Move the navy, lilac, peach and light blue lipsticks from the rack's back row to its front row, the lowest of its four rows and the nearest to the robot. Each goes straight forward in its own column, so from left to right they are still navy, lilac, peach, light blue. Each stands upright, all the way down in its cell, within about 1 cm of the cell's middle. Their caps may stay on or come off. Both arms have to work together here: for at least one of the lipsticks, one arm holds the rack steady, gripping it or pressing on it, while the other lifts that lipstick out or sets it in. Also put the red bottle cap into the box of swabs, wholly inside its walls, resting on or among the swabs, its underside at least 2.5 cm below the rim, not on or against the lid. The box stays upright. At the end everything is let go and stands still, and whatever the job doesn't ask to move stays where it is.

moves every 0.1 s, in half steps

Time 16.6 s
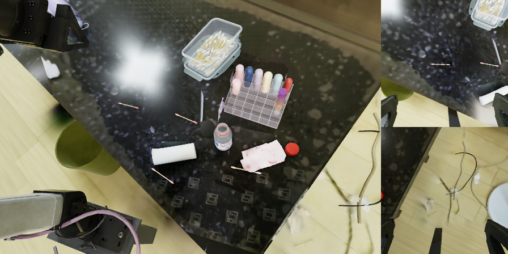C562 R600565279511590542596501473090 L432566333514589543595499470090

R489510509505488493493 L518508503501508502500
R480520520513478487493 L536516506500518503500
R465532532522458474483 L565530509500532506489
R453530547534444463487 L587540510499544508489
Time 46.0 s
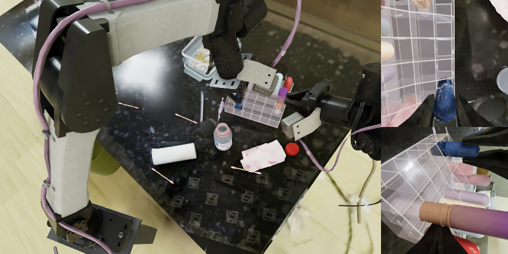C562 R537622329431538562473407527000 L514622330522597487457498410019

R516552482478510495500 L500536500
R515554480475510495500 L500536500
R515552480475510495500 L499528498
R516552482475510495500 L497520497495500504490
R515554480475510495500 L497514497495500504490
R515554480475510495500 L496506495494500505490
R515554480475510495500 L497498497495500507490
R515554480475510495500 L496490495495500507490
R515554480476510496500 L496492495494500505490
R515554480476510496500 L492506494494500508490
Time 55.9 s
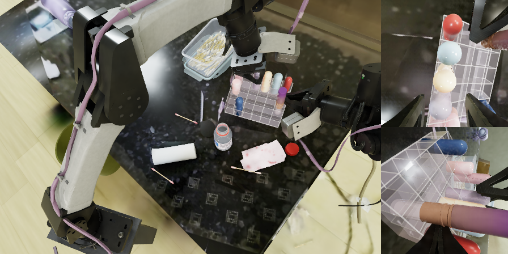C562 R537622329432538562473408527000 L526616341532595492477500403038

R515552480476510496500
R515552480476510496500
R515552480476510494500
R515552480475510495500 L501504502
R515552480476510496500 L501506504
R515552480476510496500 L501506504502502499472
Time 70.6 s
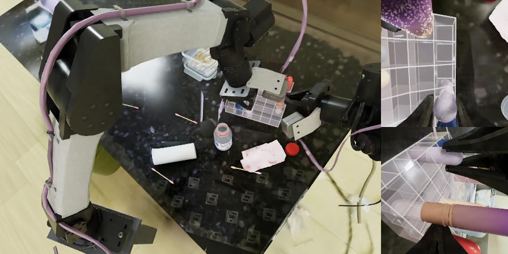C562 R537622329432538563473408527000 L520626327529595486460499408026

R513552478476508496500 L497504497498500501510
R513552478476508496500 L492502494
R513552478476508496500 L491502492
R513552478476508496500 L491502492
R513552478476508496500 L492484494
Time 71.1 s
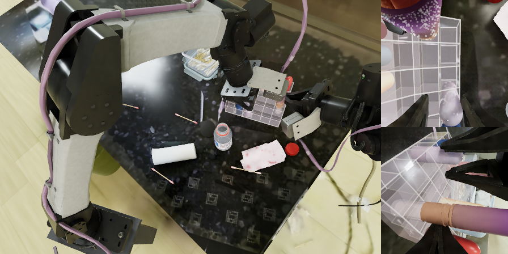C562 R537622329432538563473408527000 L521626327530594487460500408031

R513552478476508496500 L493466495
R513552478476508496500 L500432500498496501508
R513552478476508496500 L508402509502492499508
R513552478476508496500 L522396526505482496505
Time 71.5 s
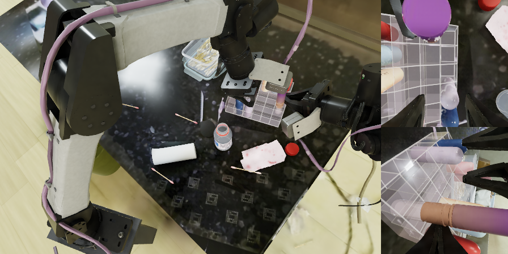C562 R537622329432538563473408527000 L522618328530594487462499408038

R513552478476508496500 L532400538506474495500
R513552478476508496500 L540436548505470496500
R513552478476508496500 L535480549503472500500
R513552478476508496500 L528512542500474506500
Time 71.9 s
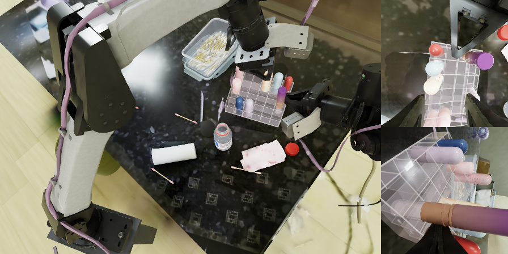C562 R537622329432538563473408527000 L530606336537593495473505404038

R513552478476508496500 L516530531496482508500
R513552478476508496500 L512526524498488507500
R513552478476508496500 L506520516498494507500
R513552478476508496500 L502518512498496504500
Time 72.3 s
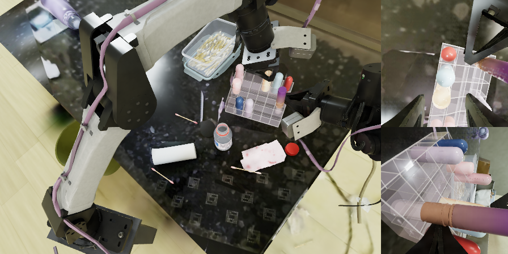C562 R537622329432538563473408527000 L532611339535593494478502402038

R513552478476508496500 L499516508
R513552478476508496500 L497516505500498503500
R513552478476508496500 L498520507500498503500
R513552478476508496500 L499514508
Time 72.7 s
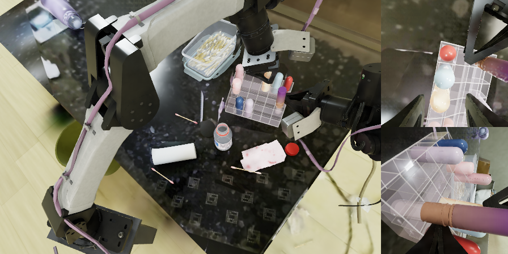C562 R537622329432538563473408527000 L532613339534594493478500402038

R513552478476508496500 L499518508
R513552478476508496500 L499524508
R513552478476508496500 L501520510
R513552478476508496500 L502510512
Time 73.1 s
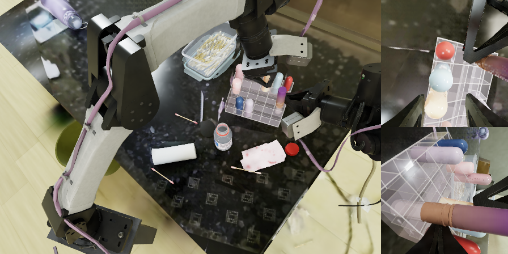C562 R537622329432538563473408527000 L531616338532594492478499402038

R513552478476508496500 L503500513
R513552478476508496500 L502502512
R513552478476508496500 L501502510
R513552478476508496500 L501502510
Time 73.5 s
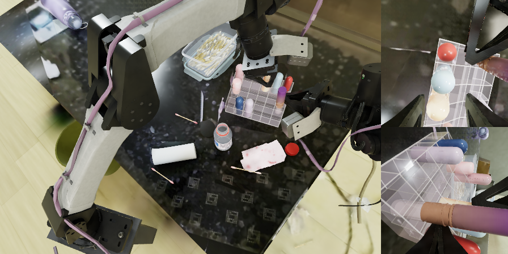C562 R537622329432538563473408527000 L532616338533594492478499402038

R513552478476508496500 L501500510
R513552478476508496500 L499500508
R513552478476508496500 L498500507
R513552478476508496500 L498500504
